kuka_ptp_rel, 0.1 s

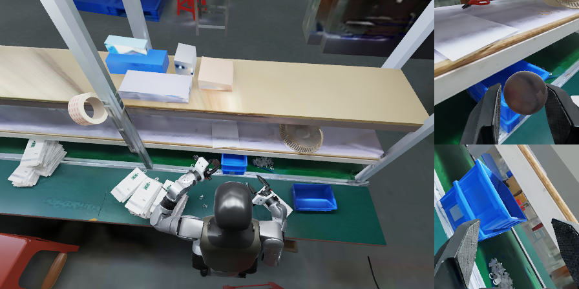R joints 7 -7 -19 -15 -23 -40 42, 262 -113 167, 79 61 1, 36 -47 81, 62. L joints -23 50 3 -37 -62 47 -7, 311 67 239, 70 -69 -19, -70 -72 2, 33. Camera -176 48 1125, 55 2 -83, 6 -100 2

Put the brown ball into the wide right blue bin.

R: PTP_REL {A1 -0.70, A2 -0.73, A3 0.06, A4 -0.39, A5 -1.73, A6 -2.29, A7 -0.46}
R: GRIP(61.9)
L: PTP_REL {A1 0.21, A2 -0.53, A3 -1.87, A4 0.96, A5 2.25, A6 -2.36, A7 -3.08}
L: GRIP(25.0)
